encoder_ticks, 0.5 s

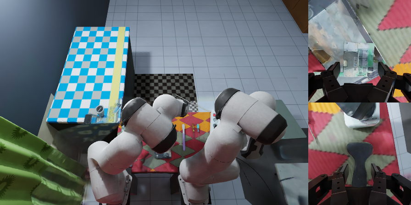R joints 2 13 -54 -159 -141 197 63, 177 -376 42, 0 0 -100, -28 -96 0, 42. L joints -72 33 34 -127 144 210 -23, 264 -46 24, 0 1 -100, 54 84 0, 70. Camera -118 20 1156, 49 -2 -87, -1 -100 1
2076,2199,1432,241,443,4290,2764,42,1228,2420,2431,602,3687,4439,1790,70

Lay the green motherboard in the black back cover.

2076,2199,1432,241,443,4290,2764,42,1231,2424,2431,601,3679,4439,1802,70
